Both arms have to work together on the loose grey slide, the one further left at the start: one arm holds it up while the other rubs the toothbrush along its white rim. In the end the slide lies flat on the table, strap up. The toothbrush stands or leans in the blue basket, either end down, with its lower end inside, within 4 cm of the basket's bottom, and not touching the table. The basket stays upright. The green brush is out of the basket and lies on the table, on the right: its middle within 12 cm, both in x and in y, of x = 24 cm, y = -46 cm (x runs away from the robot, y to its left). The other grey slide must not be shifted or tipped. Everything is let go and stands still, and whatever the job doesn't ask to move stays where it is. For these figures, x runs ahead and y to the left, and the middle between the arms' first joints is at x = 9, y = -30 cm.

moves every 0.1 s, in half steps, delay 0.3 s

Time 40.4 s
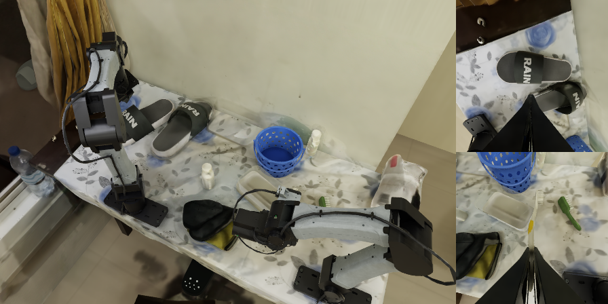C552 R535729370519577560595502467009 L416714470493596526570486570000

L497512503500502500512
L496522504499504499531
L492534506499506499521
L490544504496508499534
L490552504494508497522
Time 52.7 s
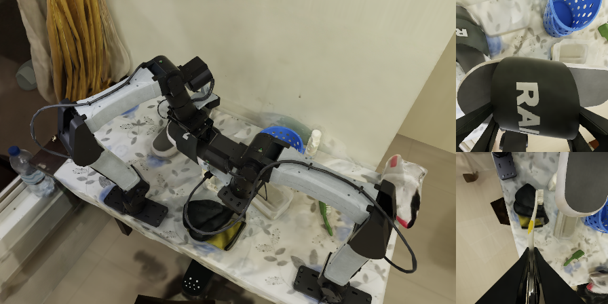C552 R503701368483597517563497578009 L477705426524597505570486430081

R497498500
hold
R497498503
hold
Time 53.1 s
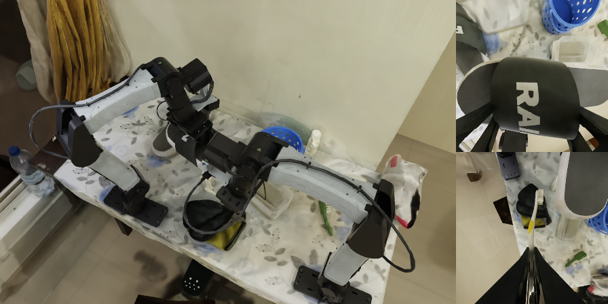C552 R502701368482597516561499579009 L477706425524597504569486429081

hold
hold
hold
hold
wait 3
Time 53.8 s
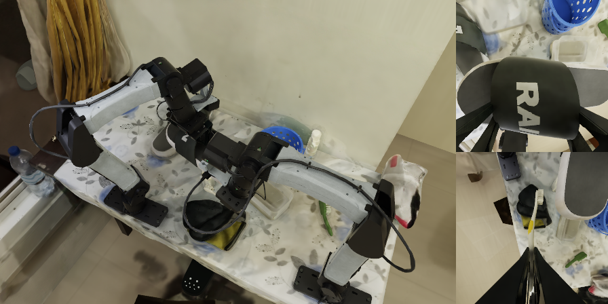C552 R501701368481597516561499579009 L477706425524597504569486429081

R507500507
R516498512497502500492
R527498524
R536496526494500503492
R541496526494496503492
R543494522493494504492
R520494517496494501492
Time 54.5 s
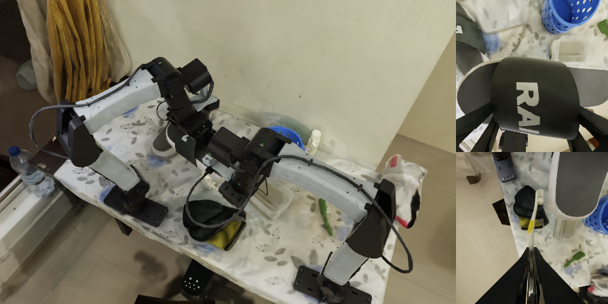C552 R504701373481597516564499577009 L477706425524597504569486429081

R500494520
R471496533 L494502494
R451502547 L496502496
R464510537
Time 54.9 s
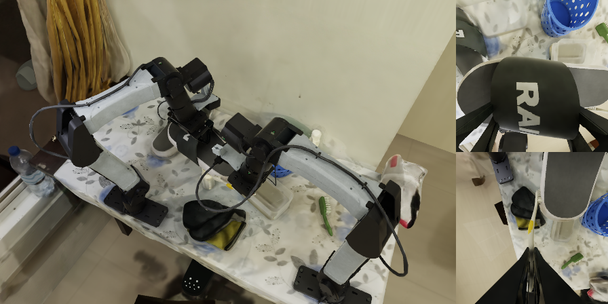C552 R507700377477597513562504578009 L478705426526596505569485429081

R476512527
R483508520499500496492
R502508507
R521514490
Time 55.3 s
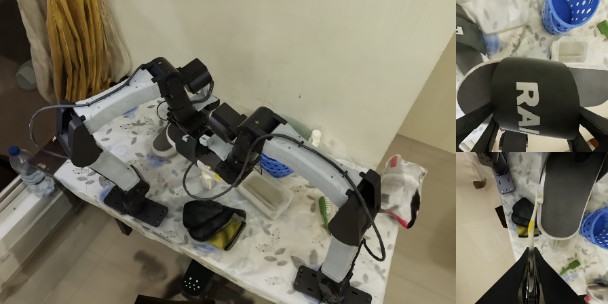C552 R499700383477597513562504579009 L477706425525597505569486429081

R549516464497502494492
R571512446497502494492
R564502454
R557500461
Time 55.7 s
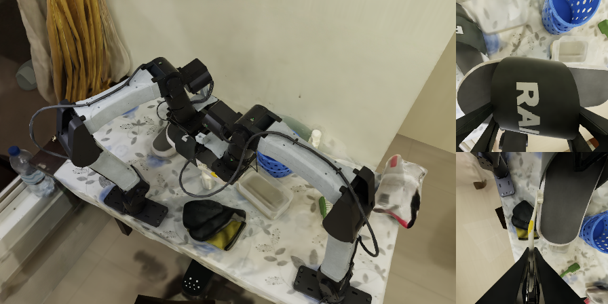C552 R498701384476596513561504579009 L477706425525597505569486429081

R549508467497504494492
R528512483496504493492
R507504501496504493492
R478502526497502494492
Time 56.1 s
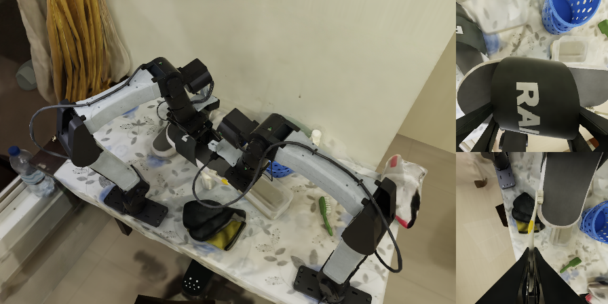C552 R505699378475596513561504579009 L477706425524597504569486429081

R456504546497502494492
R465510536497502494493
R475512526497502494492
R483508520
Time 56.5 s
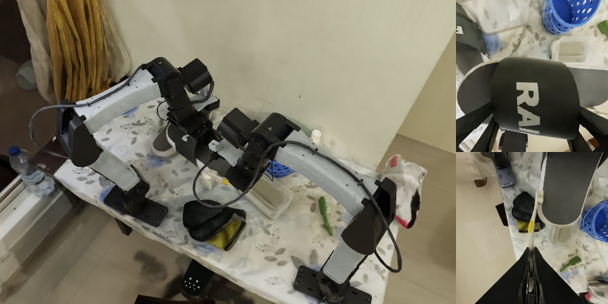C552 R502698381476596513561505579009 L477706425524597504569486429081

R500508506
R520514488500502494492
R550516462498502493492
R573512445498502493492
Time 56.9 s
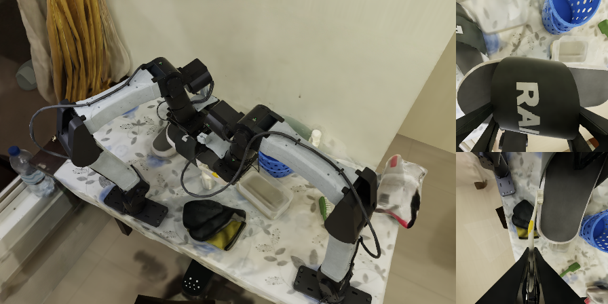C552 R497699385476596513561505579009 L477706425524597504569486429081

R563502452500502494492
R556502459500502494492
R548508465498502493492
R527512484497502492493
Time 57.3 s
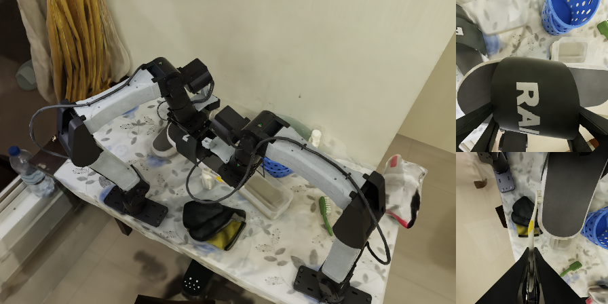C552 R504700380476596513561505579009 L477706425525597505569486429080

R506504500497502492492
R478504526497502492492
R455504543498502493492
R465508536498502493492
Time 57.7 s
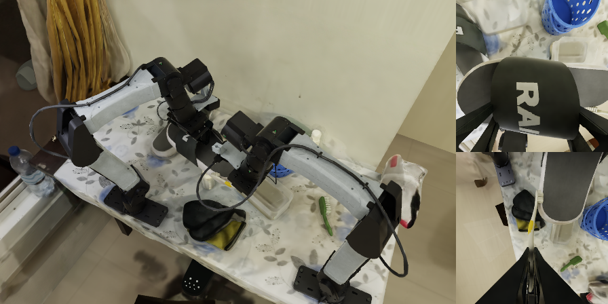C552 R506699377475596513561505579009 L477706425525597505569486429080

R475512526498502493493
R482508522
R500508506
R520516488498502493493
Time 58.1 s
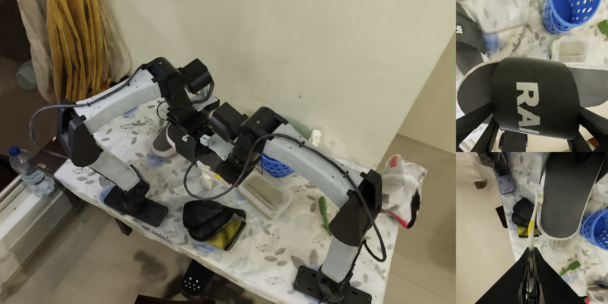C552 R499699383476596513561505579009 L477706425524597504569486429080

R550516462498504493492
R567512451498504493492
R564502451500502494493
R556500454500502494493
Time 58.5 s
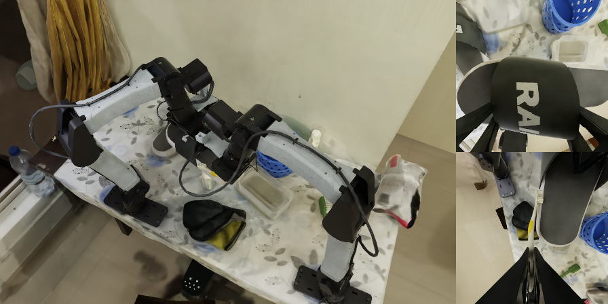C552 R498701384476596513561505579009 L477706425525597505569486429080

R546506458498502493493
R539510460497502492493
R529508464497504492493
R521506464497504492493
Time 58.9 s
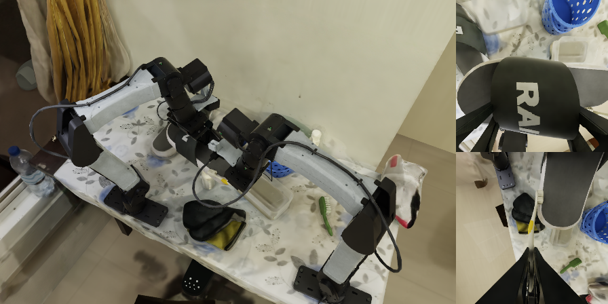C552 R506699378475596514561505579009 L477706425525597504569486429080

R515506467496504493493
R514508469496504493492
R514506469497504494492
R514506469497504494493
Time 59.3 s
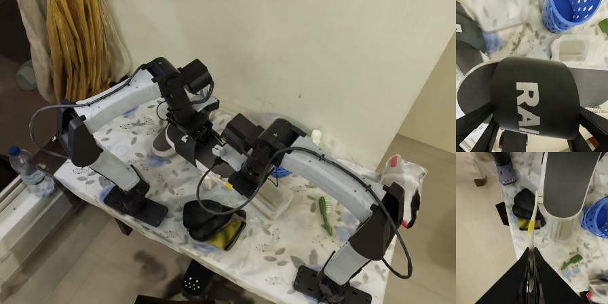C552 R507699374476596514561504579009 L476706425524597504569486429080

R515504470497504494492
R517506477497504494492
R517508483497504494493
R517508486497504494492
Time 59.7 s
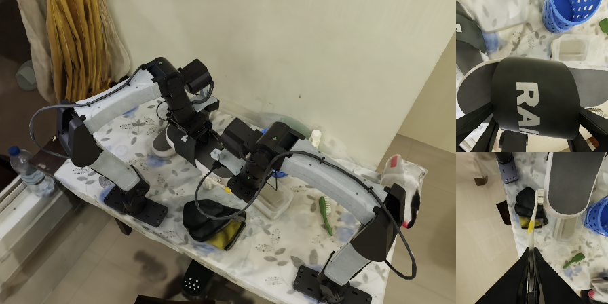C552 R506698371476596514561504579009 L476706425524597504569486429080

R517508486497502494493
R517508486497502494493
R515508487497502494493
R514506488
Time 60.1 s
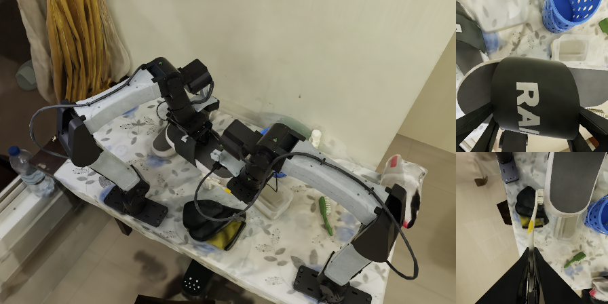C552 R506698371476596514562504578009 L477706425524597504569486429080

R507504493
R504504496
hold
hold
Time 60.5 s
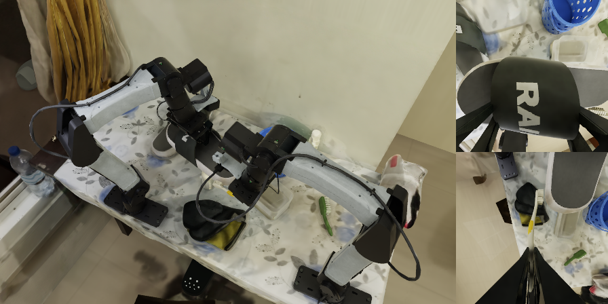C552 R508699370478597513562504578009 L477706425524597504569486429080

hold
hold
R520494502
R540490502
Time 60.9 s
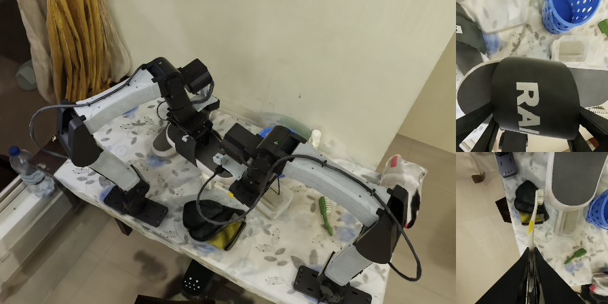C552 R508699369479597512563504578009 L477706425524597504569486429080

R564496514 L494498509500494500490
R577504527501500499492 L490498519500488500490
R576514534 L486498523500484500490
R564524543500494497492 L481496531500476500490
R555528547499492499492 L478494540500472500490
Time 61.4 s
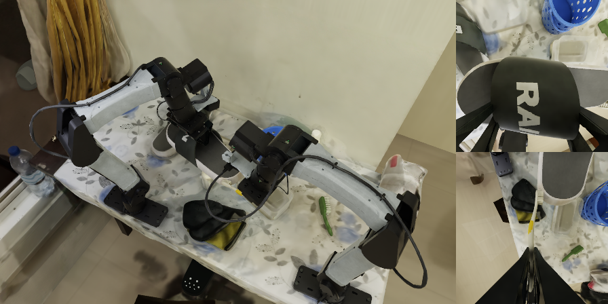C552 R517698371479597515565503576009 L477706426524597505570486430080

R549532553499490501493 L475494546500466500490
R528522543501490504493 L482492536500472500490
R523520551503486506492 L482492536500472500490
R524520559506482506492 L479490541501470501490
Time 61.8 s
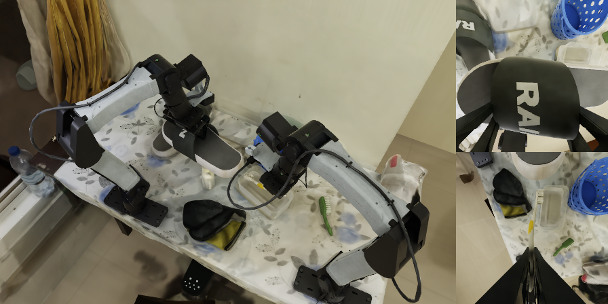C552 R530703379483598514569501573009 L473706431524597507578485439080

R531524572506482506492 L474492550501464501490
R522524560504482504492 L479492539501470501490
R519520560501486504492 L475494537503470500490
R524518565501490504492 L472492540503468500490
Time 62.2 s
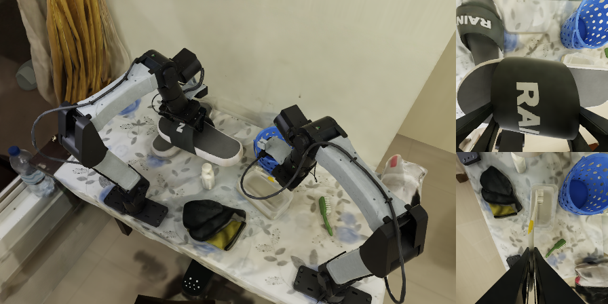C552 R537705386483597516568500573009 L470705437523597510586485451080

R534518577499496504492 L467492549503462500490
R525508566501496504493 L477492539504470501490
R521498570504496504492 L475494537504472501490
R521494573504496504492 L471494539504470501490
